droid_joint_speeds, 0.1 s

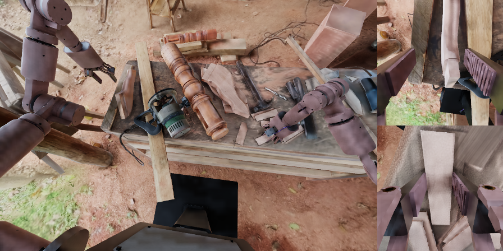R joints -50 63 67 -85 46 108 -85, 418 -312 14, 0 0 -100, 85 52 0, 31. L joints -152 -78 97 -66 -23 121 -31, 546 443 203, 7 1 -100, 18 -98 0, 61. Camera 143 -14 740, 38 11 -92, 13 -99 -7

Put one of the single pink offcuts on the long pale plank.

[-0.07, -0.18, 0.30, 0.30, 0.42, -0.05, -0.38, 0.75, 0.00, 0.00, 0.00, 0.00, 0.00, 0.00, 0.00, 0.24]
